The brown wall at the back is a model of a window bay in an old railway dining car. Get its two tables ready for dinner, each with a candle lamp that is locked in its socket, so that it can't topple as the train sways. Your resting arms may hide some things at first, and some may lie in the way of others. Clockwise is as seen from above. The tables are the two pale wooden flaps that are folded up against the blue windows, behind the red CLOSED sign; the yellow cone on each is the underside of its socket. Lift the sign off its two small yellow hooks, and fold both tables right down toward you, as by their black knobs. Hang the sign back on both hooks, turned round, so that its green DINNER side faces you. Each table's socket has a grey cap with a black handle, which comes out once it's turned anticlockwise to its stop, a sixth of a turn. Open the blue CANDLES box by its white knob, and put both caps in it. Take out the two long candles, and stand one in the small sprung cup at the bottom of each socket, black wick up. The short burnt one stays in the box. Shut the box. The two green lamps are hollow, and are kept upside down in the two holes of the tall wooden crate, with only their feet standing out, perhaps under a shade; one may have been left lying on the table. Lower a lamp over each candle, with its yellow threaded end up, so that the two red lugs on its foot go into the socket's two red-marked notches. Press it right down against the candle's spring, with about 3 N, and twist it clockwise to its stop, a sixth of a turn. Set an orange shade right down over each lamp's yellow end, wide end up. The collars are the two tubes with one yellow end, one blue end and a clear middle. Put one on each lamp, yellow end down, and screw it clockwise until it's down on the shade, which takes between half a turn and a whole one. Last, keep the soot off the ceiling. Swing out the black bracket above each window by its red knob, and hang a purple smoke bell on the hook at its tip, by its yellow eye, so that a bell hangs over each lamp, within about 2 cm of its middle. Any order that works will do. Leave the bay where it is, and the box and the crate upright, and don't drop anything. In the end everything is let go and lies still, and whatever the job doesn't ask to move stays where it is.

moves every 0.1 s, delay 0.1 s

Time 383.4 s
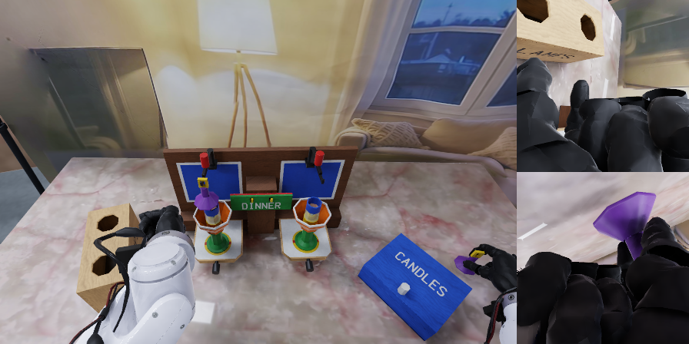C544 R637665339448544573418498443010e595611223 L441630327441580501505503600028e424623231

R466466501497495499493
R459466500497494499493
R456467499497494499493
R458474499498496500493
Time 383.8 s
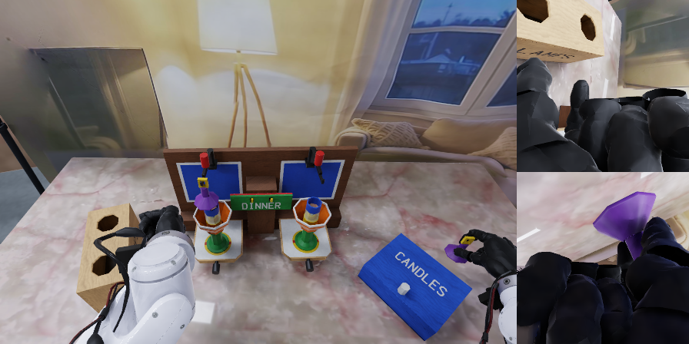C544 R623651340444548568422496438010e597608214 L441630327441580501505503600028e424623231

R462480500499497500493
R466484500
R464486500
R462488500499498500493
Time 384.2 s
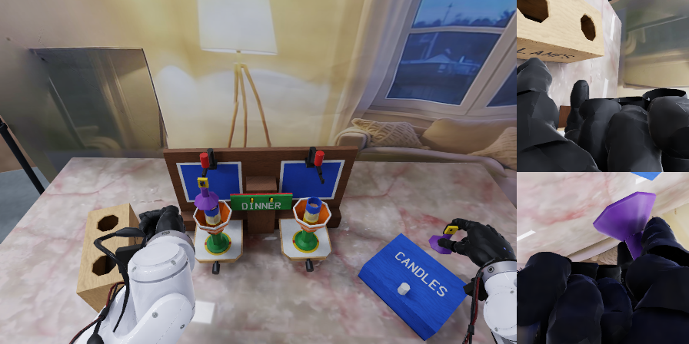C544 R610643341442549565423495436010e597607209 L441630327441580501505503600028e424623231

R462488500
R464486500
R463486500499499500493
R464486501499500499493
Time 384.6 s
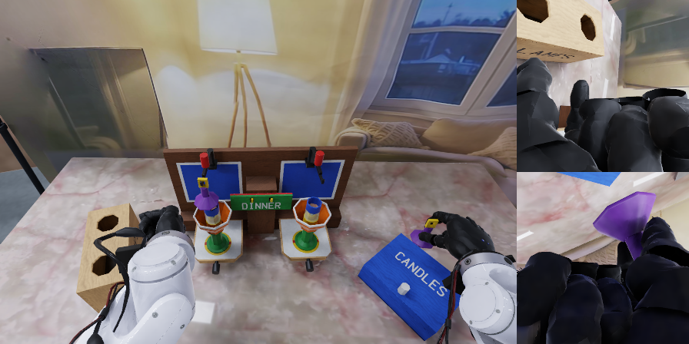C544 R596637341442550564424495435010e595608208 L441630327441580501505503600028e424623231

R459478502
R453472501499500499493
R451467500
R451465499500498500493
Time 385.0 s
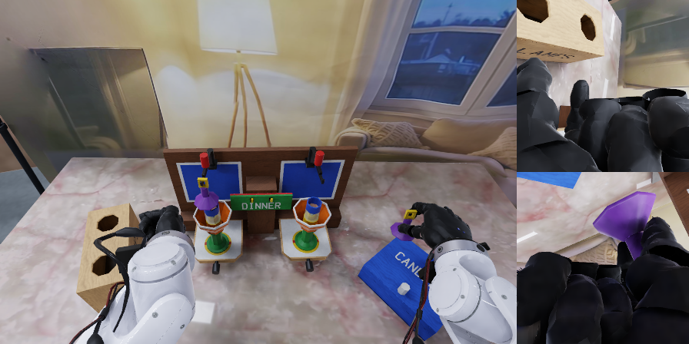C544 R581629342444553564423495437010e594609211 L441630327441580501505503600028e424623231

R452466497500497502493
R451467496500496503493
R456474497502496503493e488511514
R460479498503496503493e481515510
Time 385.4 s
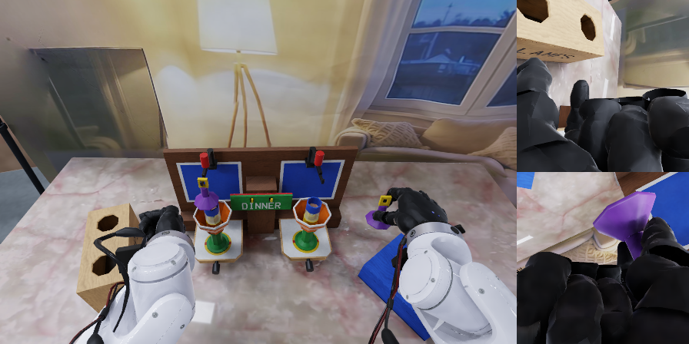C544 R563617341442552562424493435010e595610218 L441630327441580501505503600028e424623231

R464486497502496504493
R463489500503496503493
R463494503503497502493e473516509
R464496503503497502493e467518506
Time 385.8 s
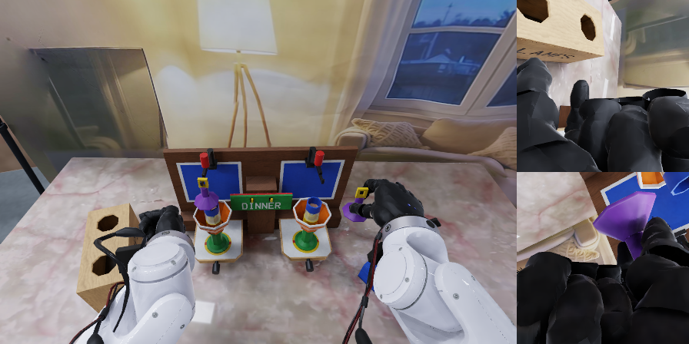C544 R549611342437548561428494431010e589615222 L441630327441580501505503600028e424623231

R476499501502498503493
R481500502
R483501503501500500493
R481501503502499500493e472511498
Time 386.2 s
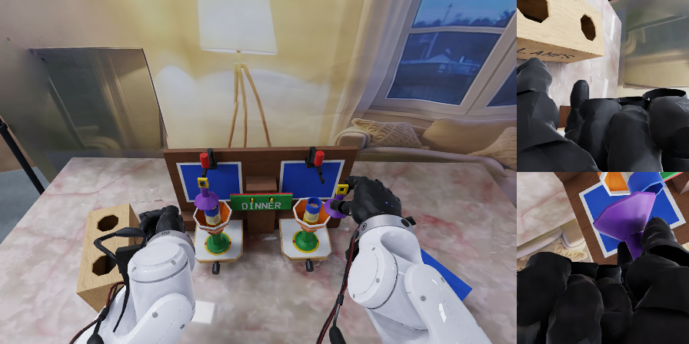C544 R540611343436546561429494430010e580620224 L441630327441580501505503600028e424623231

R484501502e468512494
R488504501
R491502501500499501493
R491501501e481505495
